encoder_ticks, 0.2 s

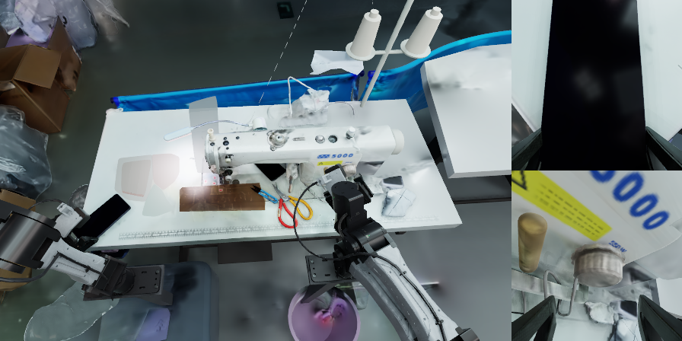R joints 21 16 11 -27 38 -28, 215 -340 124, 84 -34 -42, 5 -73 68, 66. L joints 69 91 38 -48 33 115, 148 449 18, 45 -34 -83, -66 -75 -6, 75. Camera -154 -46 851, 50 -3 -86, -7 -100 0
2284,2225,2169,1740,2483,1732,66,2835,3082,2485,1501,2419,3358,75

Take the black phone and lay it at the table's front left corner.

2283,2224,2162,1777,2482,1731,66,2834,3093,2460,1476,2443,3364,58
